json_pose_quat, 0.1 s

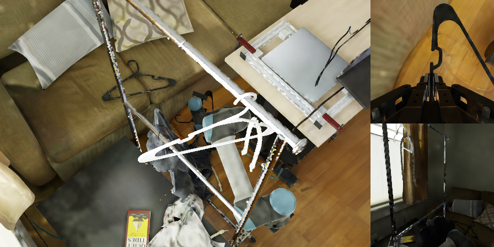R 776 -204 -277, 25 -32 -91, -88 -46 -9, 7. Camera -101 641 1963, 34 -29 -90, -65 -76 0
{"arm": {"position": [0.776, -0.204, -0.277], "rotation": [0.070, 0.833, -0.513, 0.196], "gripper": 0.007}}

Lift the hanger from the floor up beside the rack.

{"arm": {"position": [0.742, -0.167, -0.179], "rotation": [0.083, 0.855, -0.468, 0.207], "gripper": 0.000}}
